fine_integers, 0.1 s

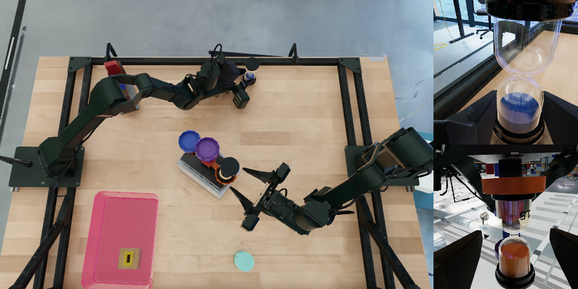R -74 -64 177, 57 82 3, -82 57 0, 54. L 309 -112 24, 44 -86 -26, -89 -46 -1, 35. Camera -226 -8 932, 31 0 -95, 0 -100 -1
-7448,-6369,17699,-7392,14100,7549,5401,30932,-11166,2446,17805,-10996,13778,3472

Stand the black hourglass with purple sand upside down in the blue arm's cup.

-7470,-6359,17694,-7395,14100,7559,5506,30932,-11082,2857,17806,-10995,13778,0
